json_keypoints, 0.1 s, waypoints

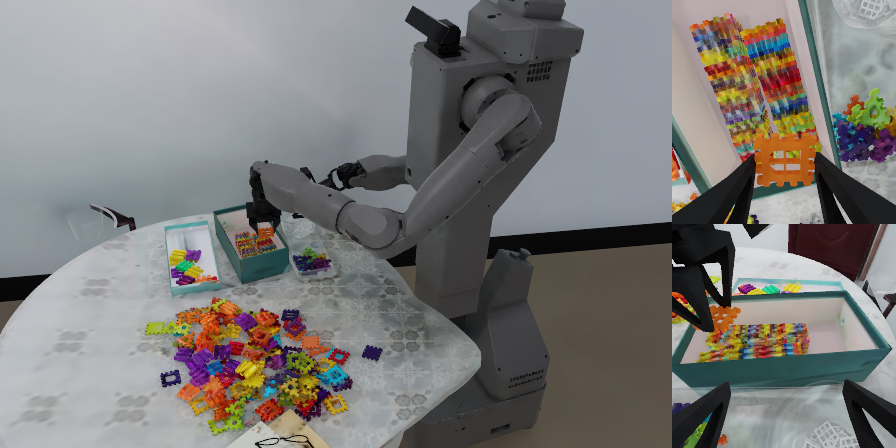R 449 -246 141, 93 -2 -37, -2 -100 0, 89. L 561 -159 137, -5 -14 -99, -98 22 2, 47. Camera 942 1492 1309, -29 -77 -56, -94 35 0
{"right": {"points": [338.1, -244.3, 186.0, 450.2, -191.6, 141.1, 448.4, -300.8, 141.0]}, "left": {"points": [566.7, -142.4, 255.1, 528.0, -152.0, 137.2, 593.1, -166.6, 135.9]}}

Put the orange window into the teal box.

{"left": {"points": [580.5, -190.2, 245.1, 547.1, -201.2, 127.0, 602.6, -213.3, 126.0]}}
